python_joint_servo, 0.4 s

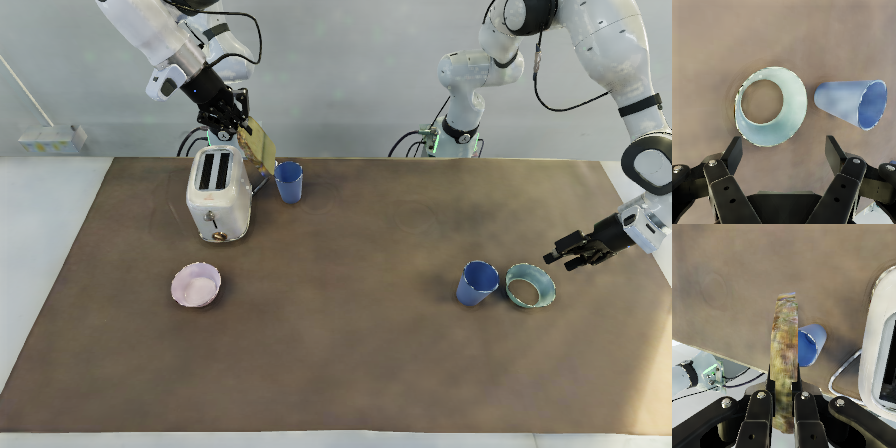R joints 6 -30 1 -132 30 103 -2, 389 -235 317, -1 47 -88, 6 -88 -47, 13. L joints 2 20 13 -102 -37 108 30, 614 482 124, 5 -52 -85, 6 -85 52, 82. Camera 1047 -36 891, -58 1 -82, 0 100 1
right.servo_j([0.097, -0.522, 0.018, -2.307, 0.517, 1.806, -0.035])
right.gripper.move(0.013)
left.servo_j([0.041, 0.350, 0.232, -1.774, -0.644, 1.891, 0.530])
left.gripper.move(0.082)

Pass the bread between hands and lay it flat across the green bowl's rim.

right.servo_j([0.180, -0.361, -0.016, -2.255, 0.802, 1.869, -0.129])
right.gripper.move(0.012)
left.servo_j([0.069, 0.248, 0.196, -1.901, -0.811, 1.789, 0.588])
